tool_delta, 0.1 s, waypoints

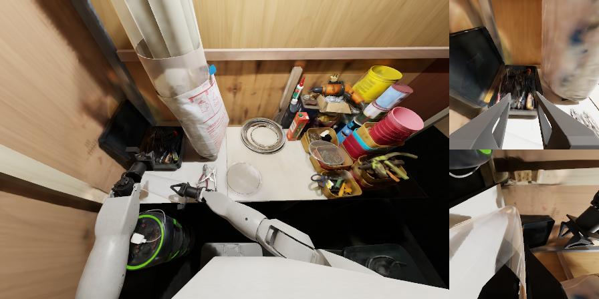R -286 767 272, -97 -1 25, 1 -100 1, 5. L -384 604 386, -3 31 95, 100 0 3, 44. Base. Head 0 56. Camera 872, 0 83 56, 100 0 0

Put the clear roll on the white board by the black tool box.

R499502500501499501539 L500499500500501500501 B500500499 E500496
